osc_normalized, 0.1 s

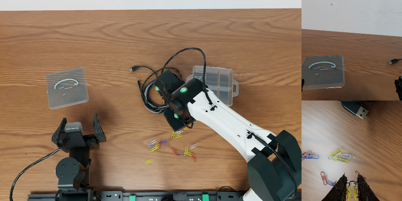R 256 -40 92, 1 0 -100, 53 -85 0, 7. L 240 270 166, 99 11 -13, 12 -99 2, 86. Camera 41 30 897, 34 3 -94, 1 -100 -3

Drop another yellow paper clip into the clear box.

[0.068, -0.036, 0.007, -0.002, 0.002, -0.072, 1.00, 0.000, 0.000, 0.000, 0.000, 0.000, 0.000, -0.98]
